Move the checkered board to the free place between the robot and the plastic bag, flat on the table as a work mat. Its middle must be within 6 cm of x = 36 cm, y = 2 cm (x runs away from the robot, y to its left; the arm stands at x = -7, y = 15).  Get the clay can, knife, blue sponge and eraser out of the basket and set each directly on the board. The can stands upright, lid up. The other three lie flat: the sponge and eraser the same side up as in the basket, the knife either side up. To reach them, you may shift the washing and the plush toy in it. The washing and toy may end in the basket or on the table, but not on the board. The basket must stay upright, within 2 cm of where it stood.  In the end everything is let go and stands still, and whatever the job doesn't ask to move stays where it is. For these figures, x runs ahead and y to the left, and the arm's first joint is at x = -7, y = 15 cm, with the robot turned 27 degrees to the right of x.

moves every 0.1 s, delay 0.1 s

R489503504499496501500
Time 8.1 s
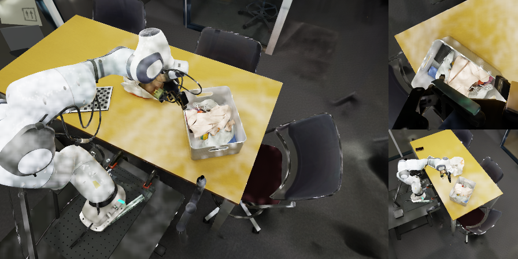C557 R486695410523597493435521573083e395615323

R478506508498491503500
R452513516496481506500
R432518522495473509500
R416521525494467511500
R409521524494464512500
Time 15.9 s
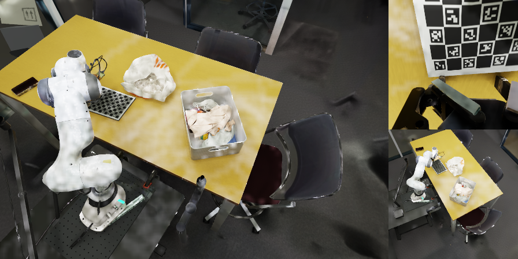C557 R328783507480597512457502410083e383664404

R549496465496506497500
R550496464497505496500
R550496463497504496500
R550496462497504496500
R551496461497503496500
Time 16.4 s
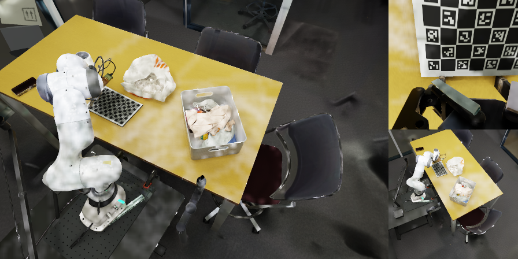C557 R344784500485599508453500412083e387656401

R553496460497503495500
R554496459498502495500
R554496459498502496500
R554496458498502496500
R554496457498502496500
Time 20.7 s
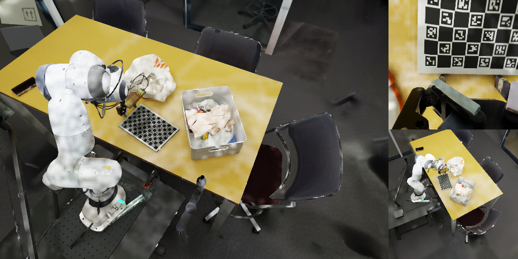C557 R405783464504600498447500415083e405634385

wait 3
R501488499
R503477499
R517455491500504499500
R531435481501507500500
R548426470504520501500
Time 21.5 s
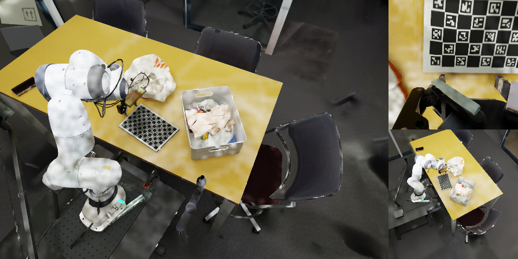C557 R407778465505600498445501416083e406632382

R559425459506532502500
R564433450508543504500
R563441446509550506500
R558450446509554508495
R555456449510555510495
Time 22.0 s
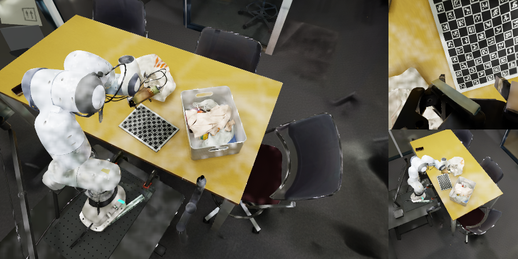C557 R433755456503600505415506448082e410620361

R552461452510556511495
R551465455510556512500
R551468458510556514500
R551470459510556515500
R553472460509555517500
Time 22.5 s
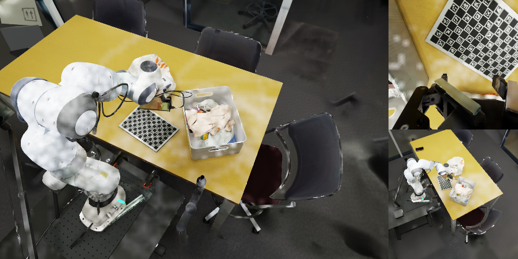C557 R458742442499599517401496515076e412615344

R554473460508555518500
R558475460508554520500
R561476462507554521500
R567478463507551522500
R571481464506548522500
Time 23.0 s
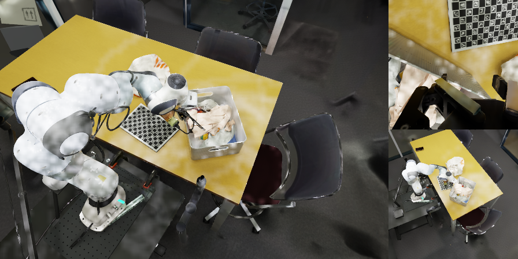C557 R481735428495596528431477568076e413615336

R575490466505536518500
R579499469503526514500
R570516478501515509500
R562530486500507506500
R540535497499502504500
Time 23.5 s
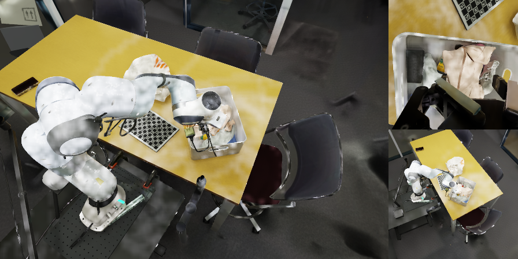C557 R510729412492592538474462589076e420616339

R524534503
R511523507
R505510507
R502501506
R500497505503499501500
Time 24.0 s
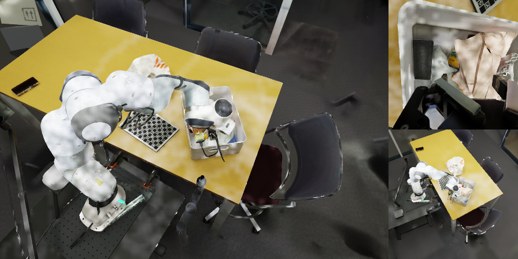C557 R520741410491593535477464590076e429621351

R498496505503499501500
R497497504503499501500
R498498502
R498499501
hold
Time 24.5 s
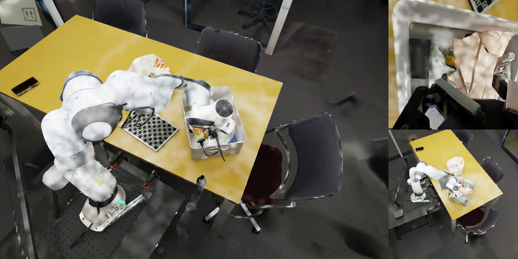C557 R520740411490592537476462589076e430621351

hold
hold
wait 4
R498511505
R496522509500499500500
R495537514499498500500
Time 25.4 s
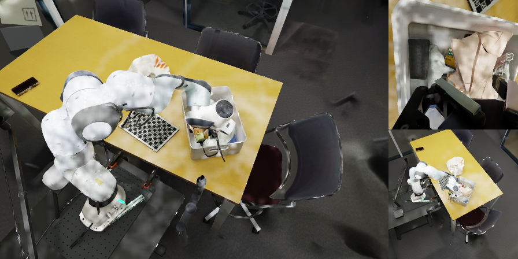C557 R520740412490592538476461589076e430621352

R494550517499497499500
R497553517498497498500
R499551516498498498500
R501542513
R504534511
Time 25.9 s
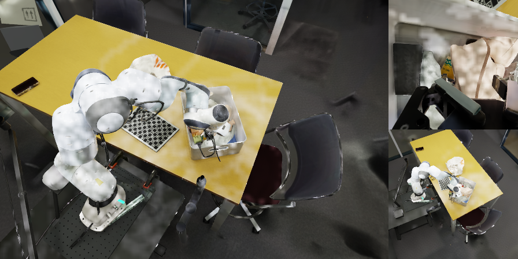C557 R516755418487592538474460588076e434625359

R506524508
R507517506
R507512503
R506510502
R506509500499501498460
